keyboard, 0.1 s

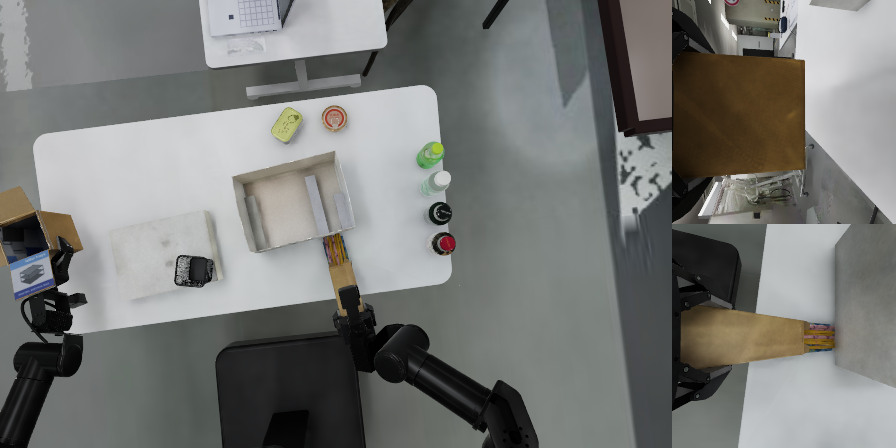R 58 1244 -161, -8 96 27, 97 1 25, 66. L -747 1194 25, -37 26 89, -92 0 -38, 104. Camera 1366, 1 100 6, 100 -1 0

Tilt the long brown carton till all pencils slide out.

R> d4 f2 s13 i1 x26 L> x41
